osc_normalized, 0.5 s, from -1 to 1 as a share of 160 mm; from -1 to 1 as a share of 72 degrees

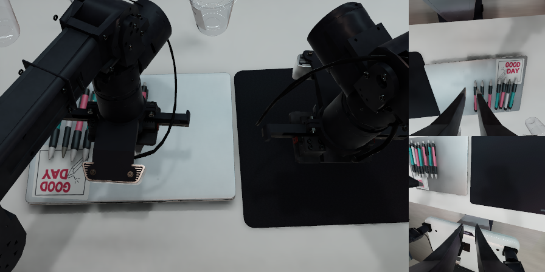R 284 -115 204, 8 25 -97, 8 -97 -24, 22. L 340 122 116, -15 3 -99, 7 100 2, 19. Camera -3 4 849, 44 1 -90, -1 -100 -2

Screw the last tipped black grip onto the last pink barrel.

[0.000, 0.000, 0.000, 0.000, 0.000, 0.000, 0.50, -0.003, 0.000, 0.000, 0.002, 0.001, -0.003, 0.58]
